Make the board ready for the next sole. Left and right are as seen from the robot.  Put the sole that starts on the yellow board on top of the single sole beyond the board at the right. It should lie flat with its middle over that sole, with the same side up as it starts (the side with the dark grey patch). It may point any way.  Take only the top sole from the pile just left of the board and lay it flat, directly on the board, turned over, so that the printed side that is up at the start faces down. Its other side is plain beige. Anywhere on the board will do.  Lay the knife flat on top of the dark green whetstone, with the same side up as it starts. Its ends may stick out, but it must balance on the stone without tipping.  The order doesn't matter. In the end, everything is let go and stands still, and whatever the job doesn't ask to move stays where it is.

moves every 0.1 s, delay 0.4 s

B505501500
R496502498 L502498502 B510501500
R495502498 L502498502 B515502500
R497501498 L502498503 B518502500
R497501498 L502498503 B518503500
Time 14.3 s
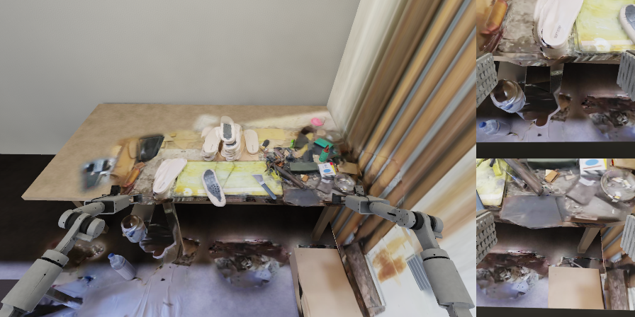C545 R607688387499570572600502501082e610631255 L393687387502569573600497500081e389630254 E500545

R497501499 L502497503 B518503500
L501498501 B518503500
B518503500
B518502500
B518502500
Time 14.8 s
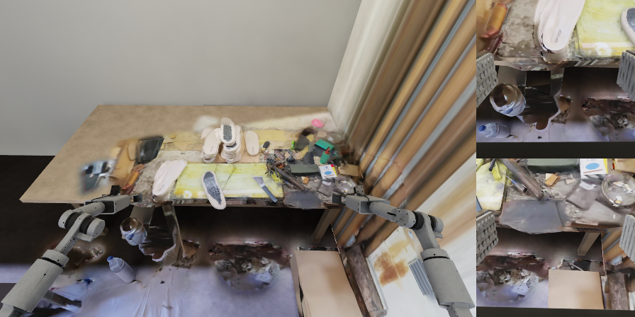C546 R607692386498570572600502501082e611635253 L393691385501569573600497501081e390635251 E500545

B518502500
B518503500
B518503500
B518503500
B518503500
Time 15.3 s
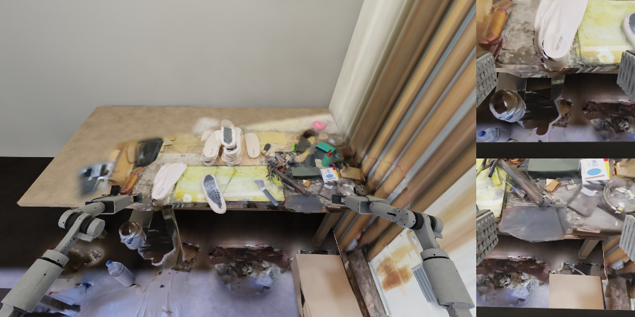C545 R608687388498570572600502501082e612631255 L394687388502569573600497501081e390630254 E500545

B518503500
B518503500
B518503500
B518502500
B518502500
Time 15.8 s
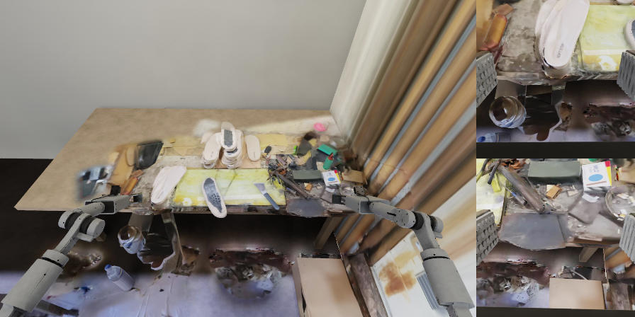C546 R610688388498570572600502501082e614631255 L396687388502569573600497500081e392630254 E500545

B518502500
B518503500
B518503500
B518503500
B518503500
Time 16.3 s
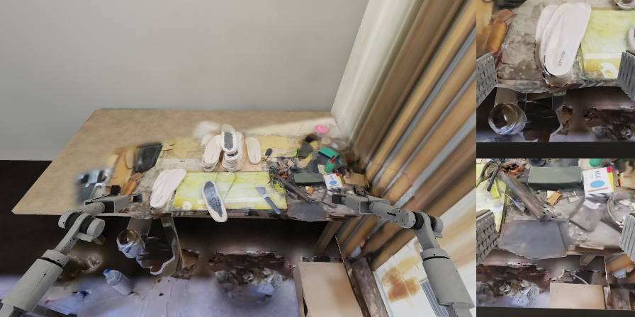C544 R605687388499570572600502500082e607630255 L391686389502569573600497500081e386630255 E500545

B518503500
B518503500
B518502500
B519502500
B518502500
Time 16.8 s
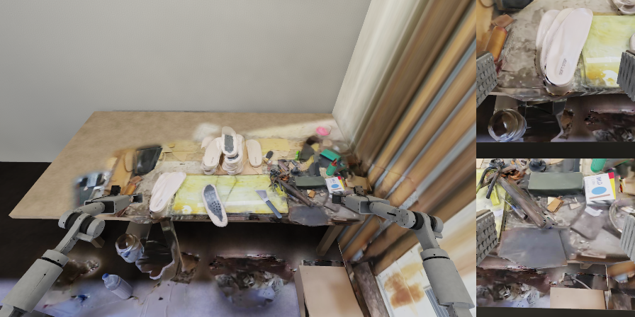C546 R608690386498570572600502502082e613633253 L394689384501569573600497502081e392633250 E500545

B518503500
B518503500
B518503500
B518503500
B518503500
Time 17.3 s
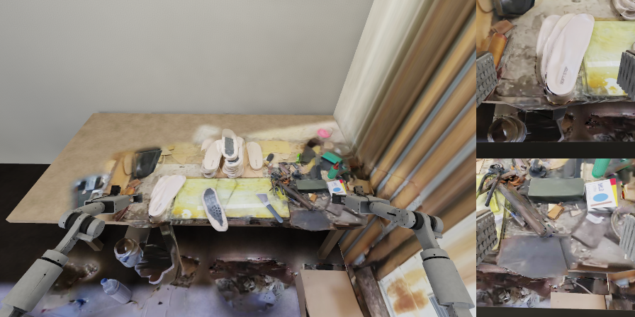C545 R609691386499570572600502500082e611635252 L395691387502569573600497500081e390634253 E500545

B518503500
B518502500
B519502500
B519502500
B519503500
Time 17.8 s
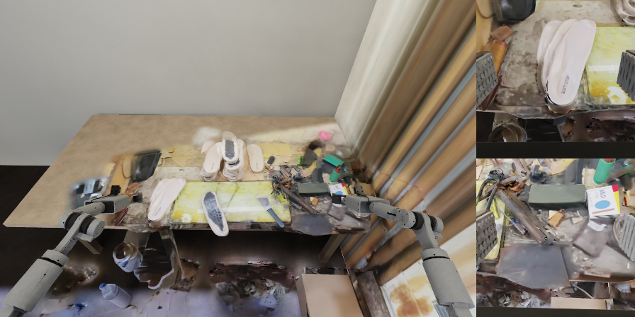C546 R608690385498570572600502501082e612633252 L393690383501569573600497501081e391633249 E500545

B518503500
B518503500
B518503500
B518503500
B518503500
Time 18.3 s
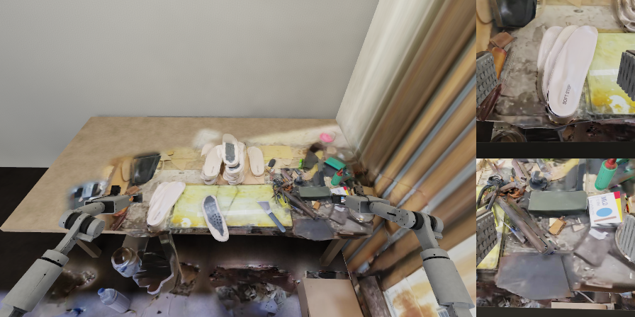C545 R607688389499570572600502500082e609631256 L393688391503569573600497499081e388631257 E500545

B518502500
B518502500
B518502500
B518503500
B518503500
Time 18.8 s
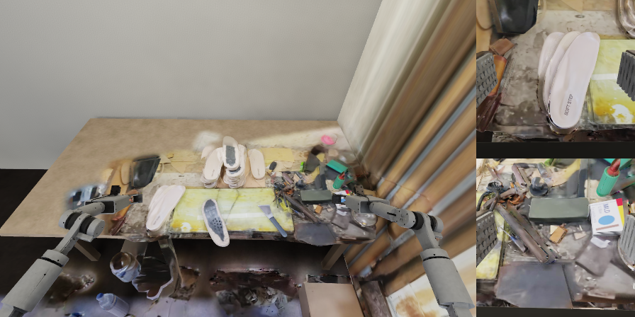C545 R612692386498570572600502501082e616635253 L398692386502569573600497501081e395635252 E500545

B518503500
B518503500
B518503500
B518503500
B518502500
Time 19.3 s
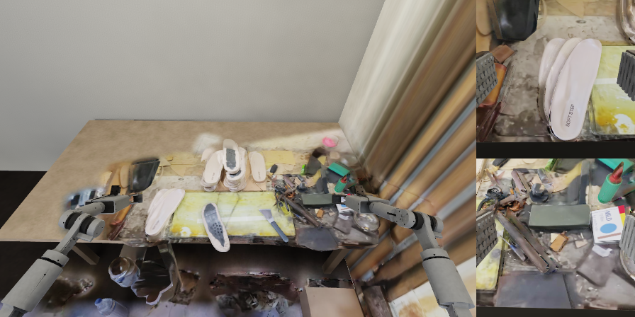C545 R606689388498570572600502501082e610632255 L392689388502569573600497500081e388632254 E500545

B518502500
B518502500
B518503500
B518503500
B518503500
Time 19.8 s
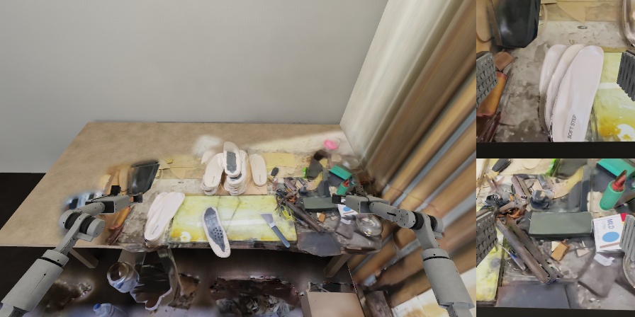C545 R604689388498570572600502501082e608632255 L389688387501569573600497501081e386631253 E500545

B518503500
B518503500
B518503500
B519502500
B519502500
